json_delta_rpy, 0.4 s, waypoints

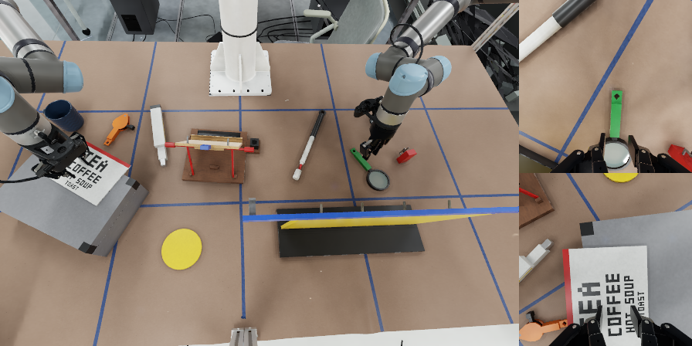R 519 -477 147, 4 -5 -100, 84 -54 6, 47. L 458 455 68, 18 10 -98, -48 88 0, 40. Camera 849 3 804, -41 7 -91, 6 100 5

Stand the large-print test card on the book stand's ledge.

{"right": {"position": {"x": -78.1, "y": 66.1, "z": 9.0}, "rotation": {"roll": -20.6, "pitch": -28.1, "yaw": 0.2}, "grip": 0.41}, "left": {"position": {"x": -0.3, "y": -0.2, "z": -0.1}, "grip": 0.45}}
